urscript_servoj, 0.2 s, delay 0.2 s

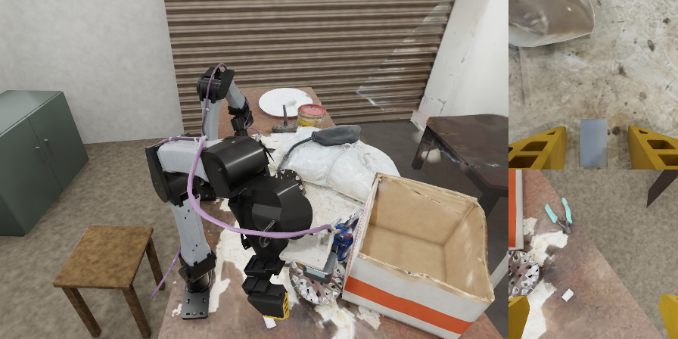R joints -51 84 108 -85 -11 -19, 215 -451 331, 43 -24 -87, -50 -87 0, 93. L joints 62 104 52 -52 26 117, 173 401 13, 29 -39 -87, -79 -61 1, 41. Camera 130 -753 798, 4 81 -59, 100 -5 0
servoj([-0.8934, 1.4724, 1.8782, -1.4899, -0.1843, -0.3295]) # right
rq_move(0) # right
servoj([1.0823, 1.8163, 0.9162, -0.9057, 0.4560, 2.0459]) # left
rq_move(143) # left

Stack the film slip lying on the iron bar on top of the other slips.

servoj([1.0788, 1.8254, 0.9146, -0.8909, 0.4402, 2.0449]) # left
rq_move(155) # left
